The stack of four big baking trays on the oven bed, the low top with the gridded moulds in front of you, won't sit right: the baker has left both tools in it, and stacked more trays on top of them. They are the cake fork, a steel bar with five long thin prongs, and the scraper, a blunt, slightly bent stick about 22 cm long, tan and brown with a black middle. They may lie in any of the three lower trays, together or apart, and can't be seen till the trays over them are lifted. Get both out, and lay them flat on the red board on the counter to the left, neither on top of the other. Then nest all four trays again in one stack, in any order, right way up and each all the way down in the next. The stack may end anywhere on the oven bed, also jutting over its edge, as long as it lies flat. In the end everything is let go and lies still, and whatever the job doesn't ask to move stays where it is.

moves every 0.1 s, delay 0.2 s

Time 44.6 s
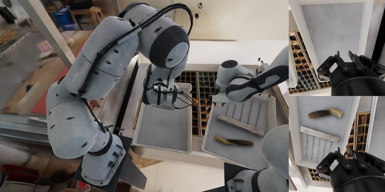C553 R601715379510599494403511523042e629560319 L506716382491599505403490524042e502551336

R518495489 L523496499
R514496491 L518498500501501500500
R518495491499501501500 L524498502500502500500
R529493485499502502500 L538495501501502499500
R519495489499501503500 L522497498
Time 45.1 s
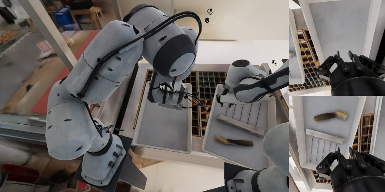C553 R611714374508599492404510526042e634558314 L520714382493600507404492526042e505552330

R515496490499501502500 L517498500501501500500
R517495491498502501500 L524497503500502499500
R528494487498502502500 L537494502500502498500
R519496489 L521498499
R514496490499501502500 L518499500501501500500
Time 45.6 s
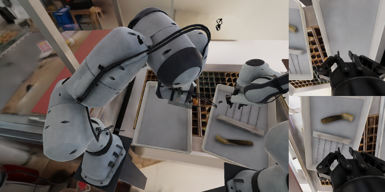C553 R623711369506599491405508529042e639555308 L535711383496600508405494530042e508553324

R517495490499502501500 L525497502501502499500
R528493487499503501500 L538494501501502499500
R519495489 L521498500
R514496490499501502500 L518499501501501500500
R517495490498501502500 L525497502501502499500
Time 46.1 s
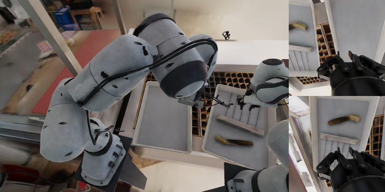C553 R635710364503599490406506533042e644554301 L550709382498600509406495533042e511556319

R529493487498502502500 L537494502501502498500
R518496490 L521498500
R514496491499501502500 L518499502501501500500
R517495491498501502500 L525497502501502499500
R528494487498502502500 L538494501501502499500
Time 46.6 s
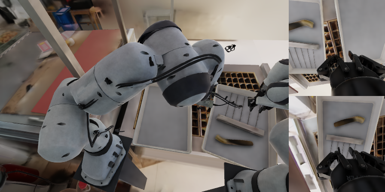C553 R645708359500599488407504535042e648553294 L563708382500599511406496535042e513560315

R518496490 L521498500
R513496491499501502500 L519499502501501500500
R518495491499502502500 L526497503501502499500
R528494487499502502500 L536495502501502498500
R518496490 L521498501
